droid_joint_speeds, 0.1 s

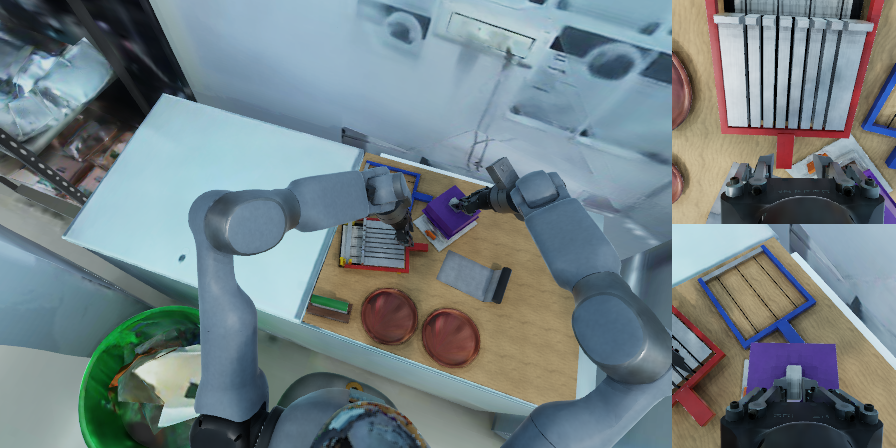R joints -115 -74 54 67 111 -25 -38, 672 -105 142, 27 38 -89, 81 -58 0, 16. L joints 111 78 -63 -85 76 -23 -31, 549 -16 104, 13 -40 -91, 96 28 1, 44. Camera 104 57 1068, 39 14 -91, 33 -95 0

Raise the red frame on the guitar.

[0.00, 0.00, 0.00, 0.00, 0.00, 0.00, 0.00, 1.00, 0.07, 0.01, -0.08, 0.03, 0.07, 0.00, 0.01, 0.56]
